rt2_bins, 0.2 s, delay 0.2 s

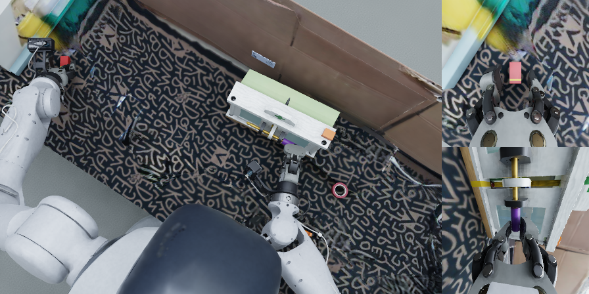R 459 -54 99, 91 33 -25, 26 2 97, 17. L 326 675 26, 58 40 -71, 56 -83 -1, 51. Camera 185 14 1272, 14 9 -99, 53 -85 0

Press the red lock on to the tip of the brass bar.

0 128 128 128 128 128 128 255 128 128 128 128 128 127 230
